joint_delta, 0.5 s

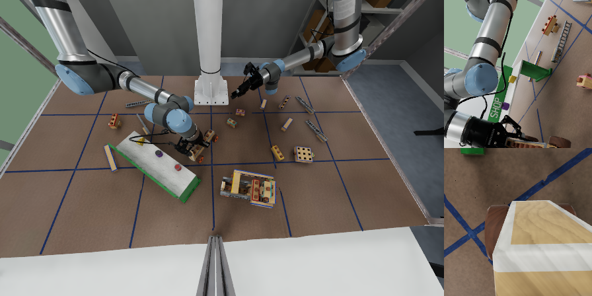R joints 41 -42 78 -84 130 95, 512 -58 118, -17 19 -97, -57 -82 -6, 32. L joints -5 -94 -107 -189 -66 -300, 280 126 248, 46 -86 -24, -42 3 -91, 41. Camera 857 1 809, -41 7 -91, 6 100 5

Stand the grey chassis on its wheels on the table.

R499509473497506509468 L500500500500500500501
